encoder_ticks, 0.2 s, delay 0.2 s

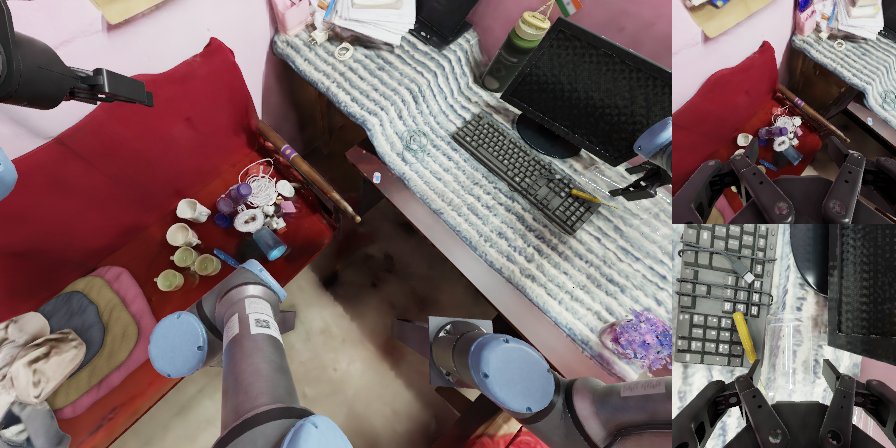R joints -125 -116 -101 -46 101 -88, 465 -737 383, 20 9 -98, 78 -61 11, 77. L joints -45 -53 -111 -84 69 40, 376 359 744, 50 -1 -87, -1 -100 0, 88. Camera 89 -6 1074, 29 5 -95, 7 -100 -3
622,724,897,1524,3195,1047,77,1532,1446,785,1093,2837,2506,88

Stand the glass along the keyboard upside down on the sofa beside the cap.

623,720,894,1531,3194,1048,78,1532,1446,785,1093,2837,2506,88
